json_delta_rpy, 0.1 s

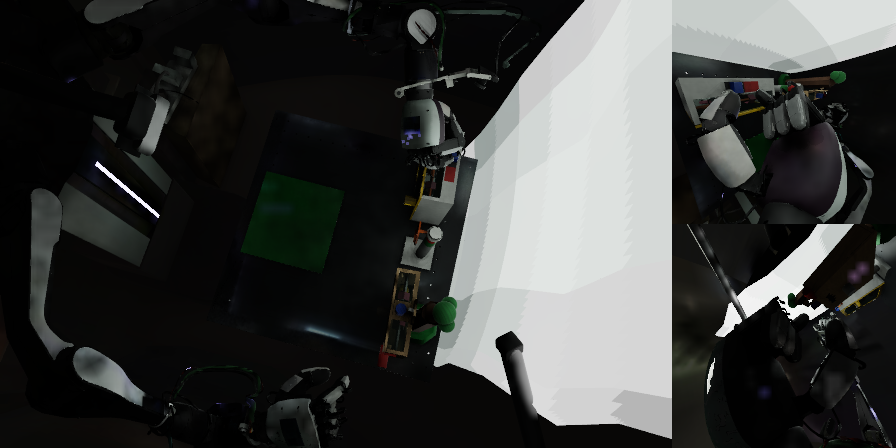R 529 -290 184, 34 87 -35, -76 3 -65, 27, tips 19 99 73, 20 46 77, 16 74 8, 35 72 0, 51 73 -14. L 634 184 212, 34 3 -94, 8 -100 -1, 27, tips 32 -95 69, 30 -41 70, 21 -72 11, 36 -69 -3, 50 -67 -14. Camera 531 -268 1162, -7 25 -97, 97 26 0

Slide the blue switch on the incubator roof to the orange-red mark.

{"right": {"grip": 0.34}, "left": {"position": {"x": 2.1, "y": -1.8, "z": -4.8}, "rotation": {"roll": 0.0, "pitch": -2.7, "yaw": 0.0}, "grip": 0.34}}
